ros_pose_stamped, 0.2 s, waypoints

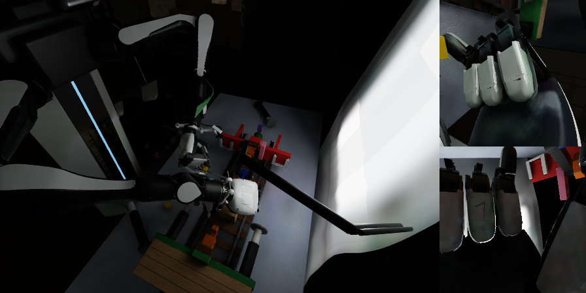R 500 12 89, -33 76 -55, -94 -30 16, 69, tips 37 115 70, 38 20 77, 23 74 8, 39 72 -5, 53 72 -17. L 357 57 72, 22 -7 -97, 10 -99 9, 18, tips 29 -95 71, 31 -50 72, 20 -74 9, 32 -73 -5, 47 -73 -20. Camera 619 -317 679, -32 60 -73, 88 47 0
right_pose: {position: {x: 0.5002, y: 0.0121, z: 0.0893}, orientation: {x: -0.688, y: 0.551, z: 0.419, w: 0.220}}
right_gripper: {position: 0.0694}
right_thumb: {thumb_x: 0.0371, thumb_y: 0.1147, thumb_z: 0.0702}
right_index: {index_x: 0.0384, index_y: 0.0203, index_z: 0.0769}
right_middle: {middle_x: 0.0234, middle_y: 0.0737, middle_z: 0.0082}
right_ring: {ring_x: 0.0387, ring_y: 0.0718, ring_z: -0.0049}
right_little: {little_x: 0.0528, little_y: 0.0724, little_z: -0.0166}
left_pose: {position: {x: 0.3566, y: 0.0574, z: 0.0719}, orientation: {x: 0.991, y: 0.056, z: 0.111, w: 0.041}}
left_gripper: {position: 0.0177}
left_thumb: {thumb_x: 0.0289, thumb_y: -0.0953, thumb_z: 0.0715}
left_index: {index_x: 0.0309, index_y: -0.0502, index_z: 0.0723}
left_middle: {middle_x: 0.0195, middle_y: -0.0739, middle_z: 0.0089}
left_ring: {ring_x: 0.0320, ring_y: -0.0729, ring_z: -0.0048}
left_little: {little_x: 0.0474, little_y: -0.0727, little_z: -0.0198}

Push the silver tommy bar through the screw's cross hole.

right_pose: {position: {x: 0.5001, y: 0.0122, z: 0.0894}, orientation: {x: -0.688, y: 0.550, z: 0.419, w: 0.220}}
right_gripper: {position: 0.0759}
right_thumb: {thumb_x: 0.0372, thumb_y: 0.1140, thumb_z: 0.0702}
right_index: {index_x: 0.0385, index_y: 0.0211, index_z: 0.0768}
right_middle: {middle_x: 0.0233, middle_y: 0.0737, middle_z: 0.0082}
right_ring: {ring_x: 0.0386, ring_y: 0.0718, ring_z: -0.0050}
right_little: {little_x: 0.0528, little_y: 0.0724, little_z: -0.0167}
left_pose: {position: {x: 0.3580, y: 0.0576, z: 0.0737}, orientation: {x: 0.991, y: 0.059, z: 0.113, w: 0.045}}
left_gripper: {position: 0.0000}
left_little: {little_x: 0.0473, little_y: -0.0727, little_z: -0.0199}
